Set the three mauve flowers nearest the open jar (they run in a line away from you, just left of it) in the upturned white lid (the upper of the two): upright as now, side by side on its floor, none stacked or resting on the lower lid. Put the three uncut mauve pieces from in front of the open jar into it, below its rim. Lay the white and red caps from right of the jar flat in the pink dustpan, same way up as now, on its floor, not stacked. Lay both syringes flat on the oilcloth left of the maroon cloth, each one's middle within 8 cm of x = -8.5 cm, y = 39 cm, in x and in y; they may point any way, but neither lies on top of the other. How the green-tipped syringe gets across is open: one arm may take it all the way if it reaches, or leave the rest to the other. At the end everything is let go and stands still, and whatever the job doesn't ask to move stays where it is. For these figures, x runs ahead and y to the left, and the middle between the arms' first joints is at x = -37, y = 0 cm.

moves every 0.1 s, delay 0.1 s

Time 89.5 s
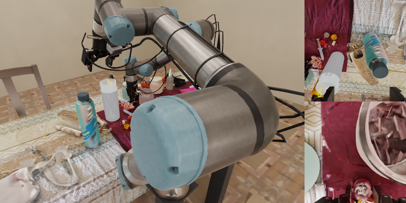C531 R466670530500600500558500418039 L444570432470588537426502433087

R501503500
R501502500
R500501500
hold
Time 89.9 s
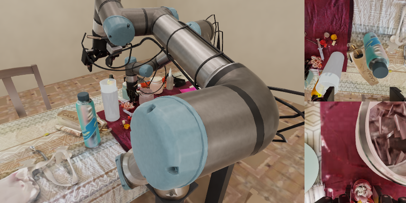C531 R466671530501600500558500418039 L444570432470588537426502433087

hold
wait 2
R500499500500500500462
R500499500500500500462
R500499500500500500462
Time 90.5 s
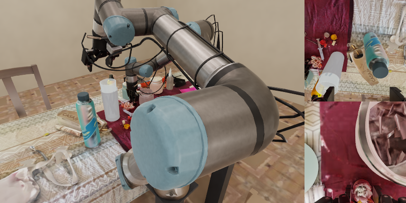C531 R466671530501600500558499418039 L444570432470588537426502433087

hold
R500500500500500500472
R500500500500500500472
R500500500500500500472
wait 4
R500482500
R500464500
R501444509
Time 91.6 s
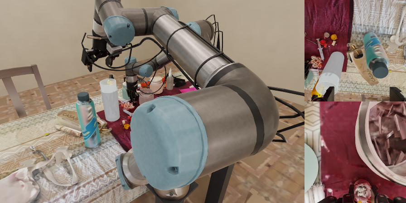C531 R466671530501600500558499418029 L444570432470588537426502433087

R502429517
R506428535
R509431550
R511437563
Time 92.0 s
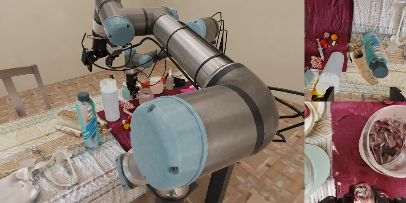C531 R466656534501600500558499418029 L444570432470588537426502433087

R509454552
R510457557
R511458560
R512456567
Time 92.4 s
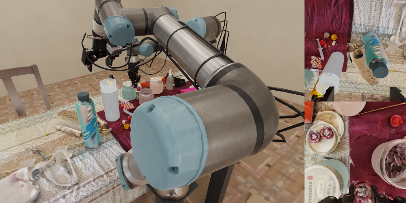C531 R469641549501600500558500418029 L444570432470588537426502433087

R512457569
R512458568
R509469551
R507480534
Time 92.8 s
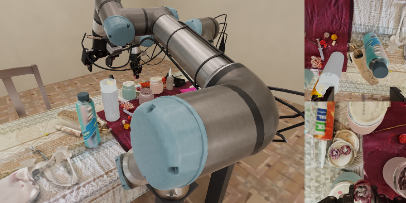C531 R471631565501600500558500418029 L444570432470588537426502433087

R504490519
R502496509
R501499504
R501501502
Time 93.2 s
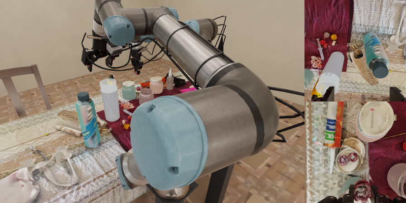C531 R472628570501600500558500418029 L444570432470588537426502433087

hold
hold
hold
hold
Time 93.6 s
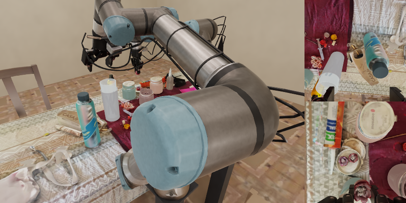C531 R472628570501600500558499418029 L444570432470588537426502433087

hold
R497521505500495500490
R494566514500485500490
R492609521500475500490
R494599519500477500490
R496596516500478500490
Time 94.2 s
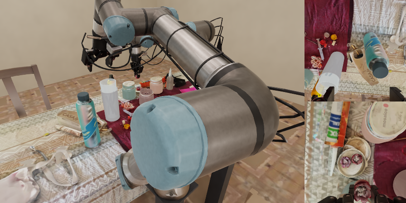C531 R471641573501600500566499425029 L444570432470588537426502433087

R498566510500485500490
R499542505500491500490
R500523503500495500490
R500511501
